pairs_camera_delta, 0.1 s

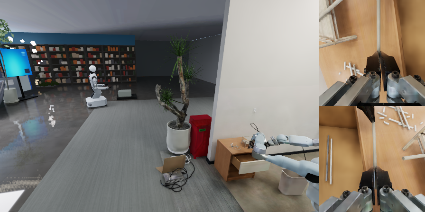R 1156 520 1834, -77 49 40, 0 -62 78, 3. L 1071 505 1819, 6 60 80, -5 80 -60, 3. Camera 1481, 0 -95 -32

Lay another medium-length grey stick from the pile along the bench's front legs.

R: position x=+12 y=+2 z=+6 rotation rx=-1.8 ry=+1.3 rz=+2.1 grip=-3 | L: position x=+13 y=-2 z=+13 rotation rx=-1.7 ry=+1.9 rz=+1.8 grip=-3
